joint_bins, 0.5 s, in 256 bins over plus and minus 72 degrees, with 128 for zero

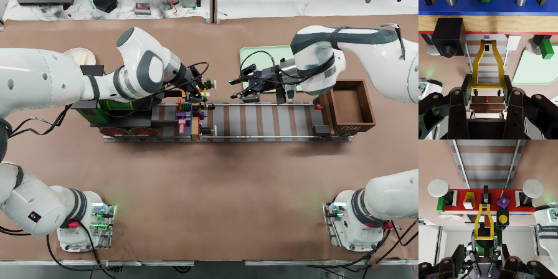R joints -1 0 37 -136 98 134 47, 387 -56 274, -1 89 -45, -100 -2 -3, 50. L joints -36 4 -12 -129 -51 152 -95, 390 45 242, -1 -57 -82, 100 0 -1, 42. Camera -92 21 1039, 35 1 -94, 0 -100 -1

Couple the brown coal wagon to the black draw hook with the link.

128 128 128 128 128 128 128 150 128 128 128 128 128 128 128 6
